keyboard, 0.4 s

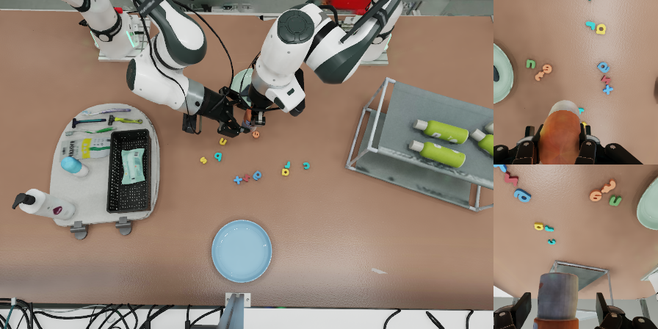R 7 801 420, 76 64 0, 1 0 100, 75. L 24 765 412, -17 98 0, -1 0 -100, 39. Camera 1035, 1 95 33, 100 -1 0

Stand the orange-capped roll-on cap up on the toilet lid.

R> d1 x43 L> x39
